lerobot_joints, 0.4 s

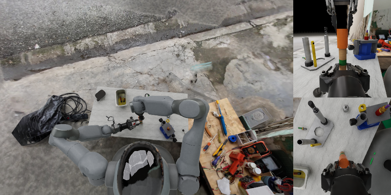R joints -119 -88 81 98 -112 38 40, 377 52 392, -1 -1 -100, -92 -40 2, 33. L joints 2 -30 91 -96 -52 -40 3, 374 55 286, 41 -89 -21, -91 -42 1, 25. Camera 61 -6 1553, 39 2 -92, 8 -100 1
{"right_j1.pos": -118.7, "right_j2.pos": -87.9, "right_j3.pos": 80.7, "right_j4.pos": 97.7, "right_j5.pos": -111.7, "right_j6.pos": 37.7, "right_j7.pos": 40.3, "right_grip.pos": 34, "left_j1.pos": 1.9, "left_j2.pos": -30.4, "left_j3.pos": 91.1, "left_j4.pos": -96.4, "left_j5.pos": -51.7, "left_j6.pos": -39.9, "left_j7.pos": 2.8, "left_grip.pos": 26}

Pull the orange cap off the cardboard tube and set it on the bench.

{"right_j1.pos": -112.4, "right_j2.pos": -86.4, "right_j3.pos": 82.9, "right_j4.pos": 97.9, "right_j5.pos": -111.3, "right_j6.pos": 37.7, "right_j7.pos": 46.6, "right_grip.pos": 0, "left_j1.pos": 1.8, "left_j2.pos": -30.5, "left_j3.pos": 91.1, "left_j4.pos": -96.4, "left_j5.pos": -51.9, "left_j6.pos": -39.7, "left_j7.pos": 2.8, "left_grip.pos": 0}
